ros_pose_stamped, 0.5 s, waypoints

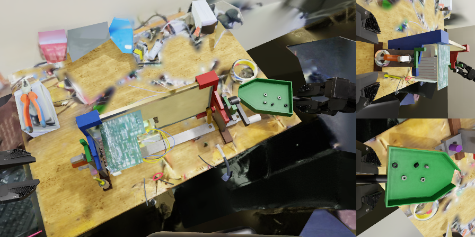R 457 -440 96, 47 35 -81, 87 -32 37, 16. L 371 347 181, 15 -85 -50, -99 -17 0, 49. Camera 157 24 823, 40 -9 -91, -21 -98 0
right_pose: {position: {x: 0.4573, y: -0.4399, z: 0.0961}, orientation: {x: 0.753, y: 0.582, z: 0.308, w: 0.007}}
right_gripper: {position: 0.0160}
left_pose: {position: {x: 0.3715, y: 0.3469, z: 0.1807}, orientation: {x: 0.662, y: -0.557, z: 0.382, w: 0.323}}
left_gripper: {position: 0.0487}

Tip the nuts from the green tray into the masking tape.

right_pose: {position: {x: 0.5161, y: -0.4758, z: 0.1050}, orientation: {x: 0.793, y: 0.537, z: 0.285, w: 0.042}}
right_gripper: {position: 0.0000}
left_pose: {position: {x: 0.3716, y: 0.3471, z: 0.1806}, orientation: {x: 0.660, y: -0.558, z: 0.383, w: 0.327}}
left_gripper: {position: 0.0498}
